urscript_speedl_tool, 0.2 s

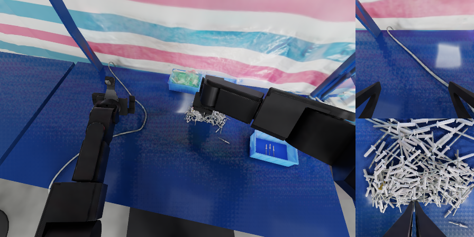R 112 551 340, -1 100 -2, 97 0 -26, 3. L -233 507 393, -6 52 85, 99 13 -1, 99. Base. Camera 584, 1 86 50, 100 -1 0

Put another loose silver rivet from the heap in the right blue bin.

speedl(in_tool([0.027, -0.002, -0.108, 0.01, 0.05, 0.02]), a=5) # right
rq_move(255) # right
speedl(in_tool([0.000, 0.000, 0.000, 0.00, 0.00, 0.00]), a=5) # left
rq_move(2) # left
set_base([0.000, 0.000, 0.00])
